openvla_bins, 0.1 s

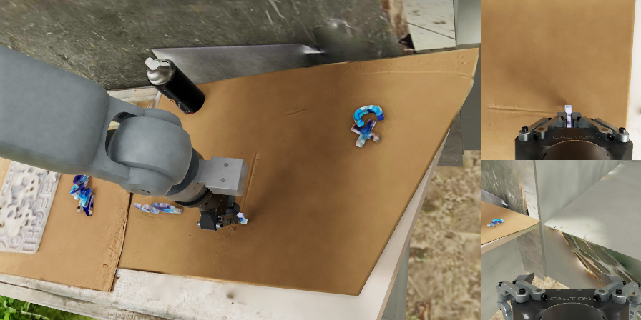R 545 71 265, 2 -44 90, 84 -47 -25, 101. L -4 102 773, 35 38 86, -17 92 -34, 7. Camera 704, -44 -38 -82

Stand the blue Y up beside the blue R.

128 128 128 128 128 128 255 128 127 129 128 128 128 0
